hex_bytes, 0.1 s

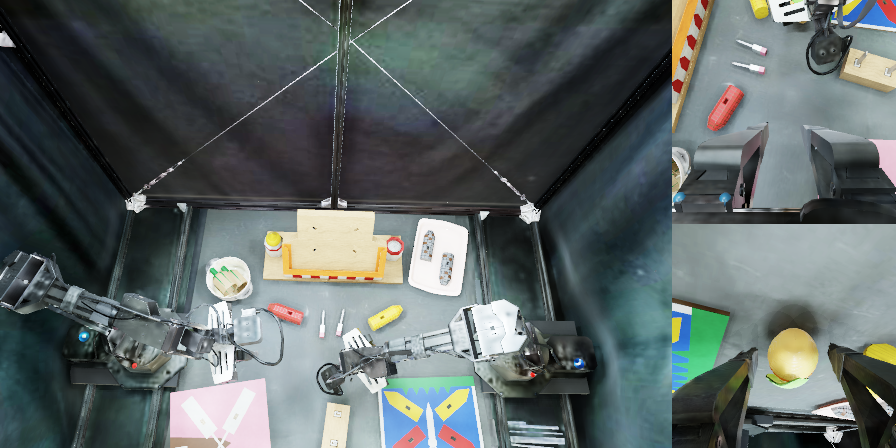R 144 1219 205, 37 91 18, -45 0 89, 54. L -146 992 189, 55 83 10, 18 0 -98, 24. Camera 1244, 2 90 43, 100 -3 0

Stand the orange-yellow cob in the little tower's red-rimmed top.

7FC7FD7FF8008008003437FF805800800800800A03
